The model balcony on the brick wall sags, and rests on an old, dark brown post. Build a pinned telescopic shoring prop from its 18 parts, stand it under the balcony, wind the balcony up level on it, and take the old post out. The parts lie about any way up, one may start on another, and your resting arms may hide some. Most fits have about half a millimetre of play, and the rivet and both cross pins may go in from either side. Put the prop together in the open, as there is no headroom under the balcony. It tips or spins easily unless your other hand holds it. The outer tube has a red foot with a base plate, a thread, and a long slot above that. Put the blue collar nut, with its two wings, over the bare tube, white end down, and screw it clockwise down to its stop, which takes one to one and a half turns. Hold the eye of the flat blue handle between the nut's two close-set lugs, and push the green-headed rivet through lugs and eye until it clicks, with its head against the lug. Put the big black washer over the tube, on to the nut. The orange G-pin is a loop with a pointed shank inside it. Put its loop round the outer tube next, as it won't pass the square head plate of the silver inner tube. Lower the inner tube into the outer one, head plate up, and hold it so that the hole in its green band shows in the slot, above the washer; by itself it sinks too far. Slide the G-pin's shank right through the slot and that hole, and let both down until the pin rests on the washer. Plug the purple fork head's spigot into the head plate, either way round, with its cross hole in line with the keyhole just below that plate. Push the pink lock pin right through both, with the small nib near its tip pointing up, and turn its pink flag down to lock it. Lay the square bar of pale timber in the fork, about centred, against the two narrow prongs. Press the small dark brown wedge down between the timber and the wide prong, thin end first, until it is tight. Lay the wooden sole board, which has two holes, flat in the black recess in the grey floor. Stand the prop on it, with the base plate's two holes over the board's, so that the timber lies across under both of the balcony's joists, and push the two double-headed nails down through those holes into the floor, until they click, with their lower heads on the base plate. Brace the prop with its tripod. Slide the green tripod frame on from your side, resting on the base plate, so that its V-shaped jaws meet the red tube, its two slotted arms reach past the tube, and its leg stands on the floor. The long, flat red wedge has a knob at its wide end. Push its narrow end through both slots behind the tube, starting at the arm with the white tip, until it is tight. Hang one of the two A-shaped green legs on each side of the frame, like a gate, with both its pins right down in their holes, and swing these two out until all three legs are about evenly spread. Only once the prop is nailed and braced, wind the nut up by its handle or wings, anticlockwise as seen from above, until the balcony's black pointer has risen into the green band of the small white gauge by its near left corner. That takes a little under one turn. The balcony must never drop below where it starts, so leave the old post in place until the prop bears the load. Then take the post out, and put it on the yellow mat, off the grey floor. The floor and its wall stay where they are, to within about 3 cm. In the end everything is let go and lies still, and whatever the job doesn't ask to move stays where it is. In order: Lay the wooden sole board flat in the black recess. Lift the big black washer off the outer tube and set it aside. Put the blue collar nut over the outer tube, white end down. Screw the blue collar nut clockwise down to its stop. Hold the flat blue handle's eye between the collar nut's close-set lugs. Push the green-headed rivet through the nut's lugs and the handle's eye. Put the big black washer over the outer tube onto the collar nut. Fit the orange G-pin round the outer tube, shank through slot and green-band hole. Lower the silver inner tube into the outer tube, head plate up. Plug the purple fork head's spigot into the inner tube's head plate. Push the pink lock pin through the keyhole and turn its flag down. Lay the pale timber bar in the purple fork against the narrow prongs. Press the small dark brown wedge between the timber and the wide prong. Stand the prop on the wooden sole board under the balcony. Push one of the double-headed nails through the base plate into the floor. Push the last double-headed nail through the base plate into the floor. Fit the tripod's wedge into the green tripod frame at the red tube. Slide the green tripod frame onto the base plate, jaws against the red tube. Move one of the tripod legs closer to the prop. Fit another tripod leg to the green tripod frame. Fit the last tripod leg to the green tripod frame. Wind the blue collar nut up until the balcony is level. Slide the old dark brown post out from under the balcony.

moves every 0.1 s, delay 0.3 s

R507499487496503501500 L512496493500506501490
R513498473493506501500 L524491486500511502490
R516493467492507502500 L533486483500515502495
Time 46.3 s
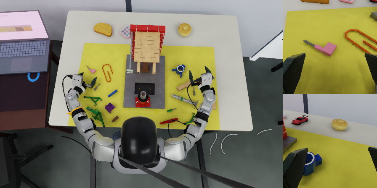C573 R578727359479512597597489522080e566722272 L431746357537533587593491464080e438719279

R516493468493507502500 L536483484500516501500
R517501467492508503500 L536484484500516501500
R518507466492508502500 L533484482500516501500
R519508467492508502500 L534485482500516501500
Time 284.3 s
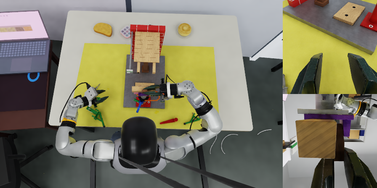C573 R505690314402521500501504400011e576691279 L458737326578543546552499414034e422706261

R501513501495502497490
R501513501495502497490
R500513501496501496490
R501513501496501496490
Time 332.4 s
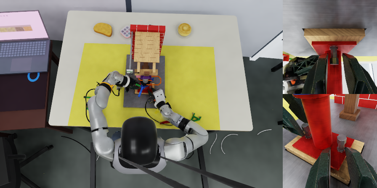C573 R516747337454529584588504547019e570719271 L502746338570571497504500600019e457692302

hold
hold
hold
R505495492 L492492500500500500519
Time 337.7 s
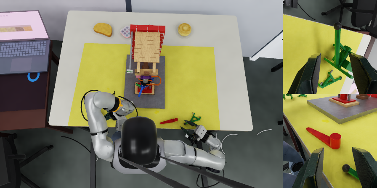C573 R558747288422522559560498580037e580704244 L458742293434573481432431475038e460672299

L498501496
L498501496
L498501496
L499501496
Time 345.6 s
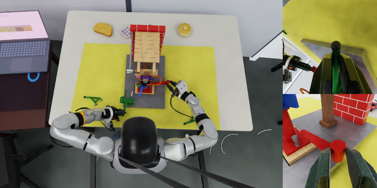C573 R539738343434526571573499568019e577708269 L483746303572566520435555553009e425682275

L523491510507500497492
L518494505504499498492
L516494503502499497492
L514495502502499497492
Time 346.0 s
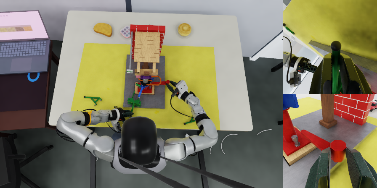C573 R539738343434526571573499568019e577708269 L493749303579557520444557560009e428690281

L513495502501499497492
L512495501
L512494501501500497492
L511494501501500497492
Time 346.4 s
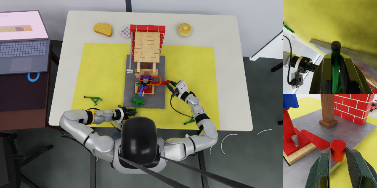C573 R539738343434526571573499568019e577708269 L498749304579556523444554562009e430692284

L509495501
L506495500
L504496500
L504496500
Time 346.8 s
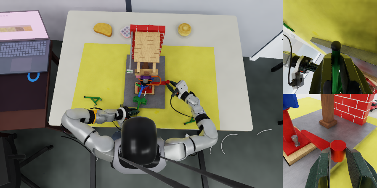C573 R539738343434526571573499568019e577708269 L500749305580555524444554562009e431693285

L504496500
L504496500
L503497499
L502498498
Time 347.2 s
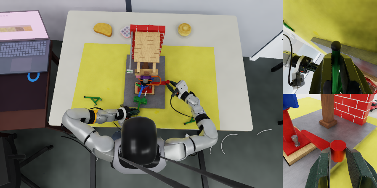C573 R539738343434526571573499568019e577708269 L501748305580555524444554562009e431693286

L501498499
hold
hold
hold
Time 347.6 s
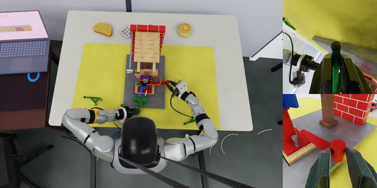C573 R539738343434526571573499568019e577708269 L502748305581554524444555562009e431693286

hold
L496500505501504500492
L492500509501509500492
L488502514502512501492
L487503515501512502492
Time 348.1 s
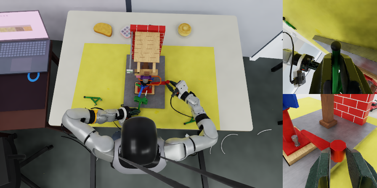C573 R539738343434526571573499568019e577708269 L502747305581553523446556563009e431693286

L496503514501504502492
L505503512500496501492
L512501511500489500492
L514500513501487500492
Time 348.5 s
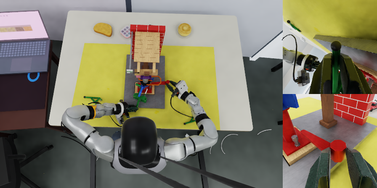C573 R539738343434526571573499568019e577708269 L499747308584552514454555570009e432691287

L510498509501491500492
L509498509501492500492
L508499509500492500492
L509499509500491500492
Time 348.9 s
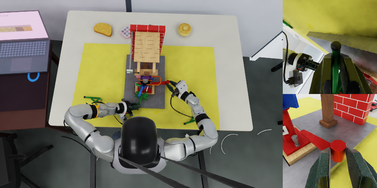C573 R539738343434526571573499568019e577708269 L502748312582554522447554565009e434693289

L505499507501494500492
L505498507501495499492
L505499507501494499492
L506499508501493500492
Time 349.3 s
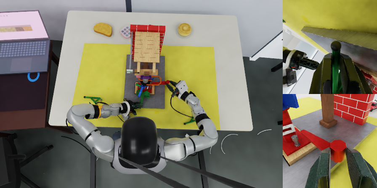C573 R539738343434526571573499568019e577708269 L505748314579554529441554560009e436694290

L506499508501493500492
L505498507501495500492
L503499505500497500492
L501498503
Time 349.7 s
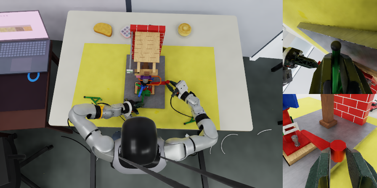C573 R539738343434526571573499568019e577708269 L507748316577554534438554556009e437696291

L501499502
L501499502
L500498502
L500499502
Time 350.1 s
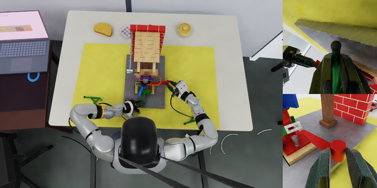C573 R539738343434526571573499568019e577708269 L508748317576554536436554554009e438696292

hold
hold
hold
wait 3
L502500502500498500492
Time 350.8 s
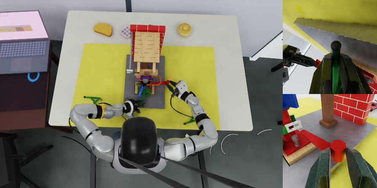C573 R539738343434526571573499568019e577708269 L508748317576554537436554554009e438696292

L504500505500495500492
L503499505500495500492
L503499505500496499492
L503501505499496499492
L502503506499497499492
L501504506
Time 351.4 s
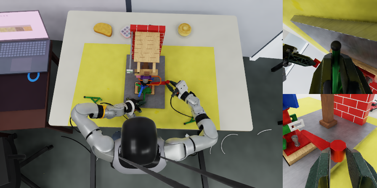C573 R539738343434526571573499568019e577708269 L509748319574554540433553552009e439697292

L500504504
L500502503
L501501502
L500501501
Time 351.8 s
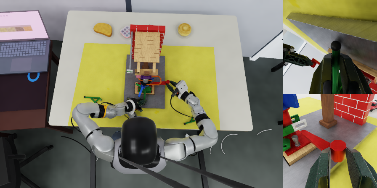C573 R539738343434526571573499568019e577708269 L510748320574554541433554550009e440698293

L500501501
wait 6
L500501501
L500501501
R497499500
R495498501
R492497502501500501490
R492498502 L500501501
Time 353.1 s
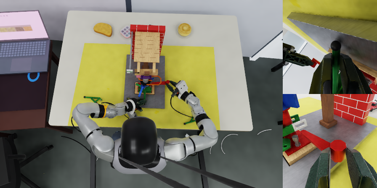C573 R539738343434526571573499568019e577708269 L510748320574553541433555550009e440698293

R493499501
R495500500
R497501499
R498501499
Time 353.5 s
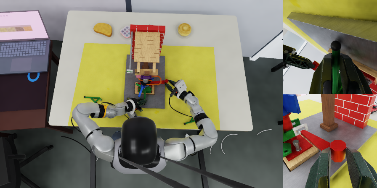C573 R537737344434524571573500568019e576708270 L510748320574553541433555550009e440698293

R498501499
R498501499 L500502501
hold
hold
hold
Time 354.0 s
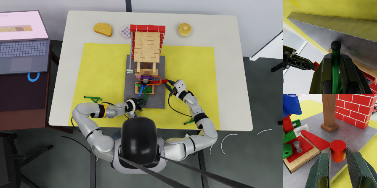C573 R536737344434524571573500568019e576708270 L510748320574553541433555550009e440698293

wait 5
R500501500
hold
L500501501
hold
hold
hold
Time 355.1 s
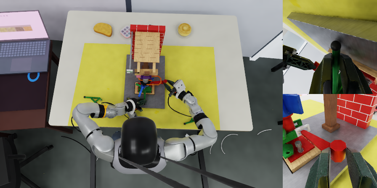C573 R536737344434524571573500568019e576709270 L510748320574553541433555550009e440698293

L500501501
hold
L500501501
L500501502
L500501501
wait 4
R497500500 L500501501
R495500500
R492500501 L500501501
R490500500 L500501501
R490500500
R490500499
R492500499
R495500499 L500501501
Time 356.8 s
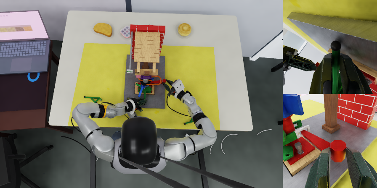C573 R534737344434524571574500568020e576709270 L510748320574553541433555550009e440698293

R497500499 L500501501
R498500499 L500501501
R498500499
R498500499 L500501501
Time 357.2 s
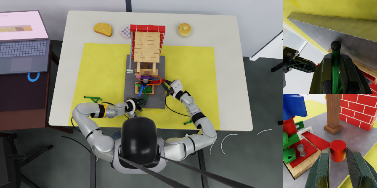C573 R532737344434524571573500568020e576709271 L510748320574553541433555550009e440698293

L500501501
hold
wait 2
L500501501
L500501501
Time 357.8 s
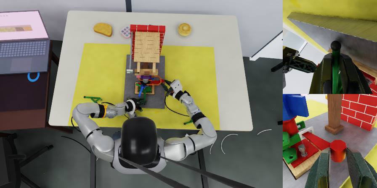C573 R532737344434524571573500568020e575709271 L510748320574553541433555550009e440698293

L500501501
R496500501 L500501501
R492500501 L500502501
R489500501 L500501502
R489500500
R489501500
R490501500
R492501500
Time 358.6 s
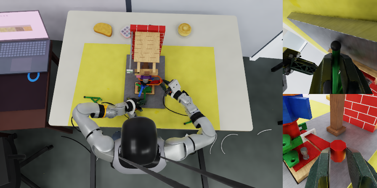C573 R529737344434524571573500568020e575710272 L510748320574553541433555550009e440698293

R493500500
R492501500
R492501500
R494501499
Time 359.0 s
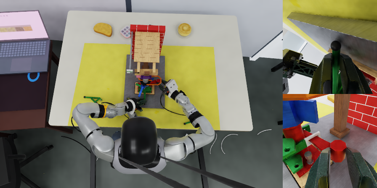C573 R526737344434524571573500568020e574710272 L510748320574553541433555550009e440698293

R498501499
R499500499
hold
hold
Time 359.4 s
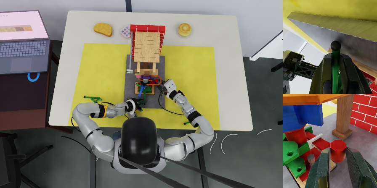C573 R524737344434524571573500568020e574711273 L510748320574553541433555550009e440698293

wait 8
R497501500
R493501501
R491501501
R489501500
R492501500
R492501501
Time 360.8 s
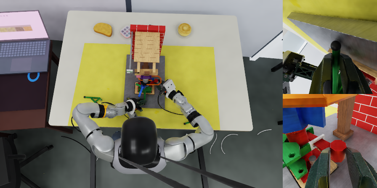C573 R523737344434524571573500568020e574711273 L510748320574553541433555550009e440698293

R490500501
R490500501
R492500501 L499502501
R492500500
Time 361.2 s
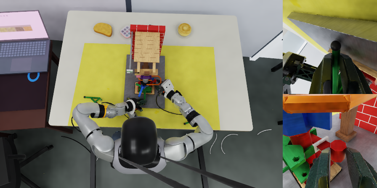C573 R521737344434525571573499568019e573711274 L510748320574553541433555550009e440698293

R493500500
R493500500
R493500500
R493500500
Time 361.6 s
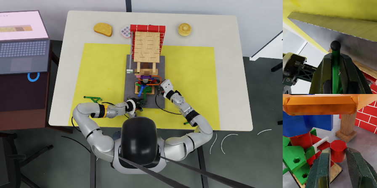C573 R521737345435525571574499568019e573712274 L510748320574553541433555550009e440698293

R493500500
R493500500
R493500500
R493500500 L499501501
R493500500
R493500500 L499501501
R493500500 L499501501
R496500500
R499500500 L499501501
L499501501
R499500500500500502514 L499501501501499501514
R499500500500500501508 L499501501501499501508
R499500500500500501505
L500501498
L500501498
L500501498
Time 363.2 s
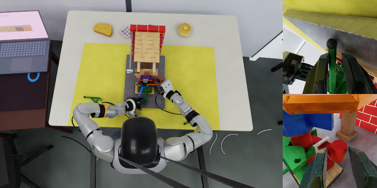C573 R521737344434525571573499568028e573712274 L510749321573553543432554549017e440698293

hold
hold
hold
hold
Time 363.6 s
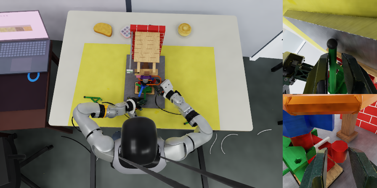C573 R520737344434525571573500568027e573712274 L510749321573553543432554550017e440698293

hold
R507497493500500500511 L495496496499500500508
R514495485500500500511 L490491492500500500508
R517493478499497499506 L483488490498497500500
R516492477499494498500 L481487490497495500500
R519496475498488494500 L478491495494489501500
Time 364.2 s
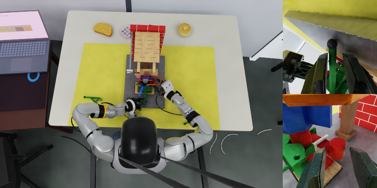C573 R522738343435525571574499568034e574711273 L509748320573554543432554549022e439698292

R521501473497484491500 L478497499491484502500
R523504473497482488500 L478501501490481502500
R526506473496483487500 L477501503490480502500
R527507472496483486500 L476501504489479502500
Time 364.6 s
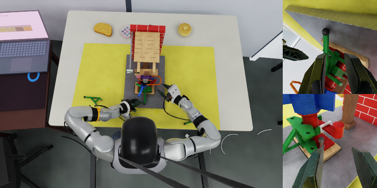C573 R530737334430531564567497574037e579704267 L501745318568556547426555540024e433694288

R528508472496483487500 L476501504489479502500
R528508472496482487500 L476502503489479502500
R529508472496483486500 L476502503489479502500
R531509471495483485500 L475502502489479502500
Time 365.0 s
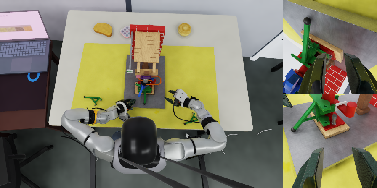C573 R538738324423544546548493588037e581697264 L492745320553564555418555515024e430692285

R531509471495483485500 L475502502489479502500
R532510471495483485500 L475502503490479503500
R532510470495483485500 L475502503490479503500
R533510469495484485500 L475501504490479502500e497501496
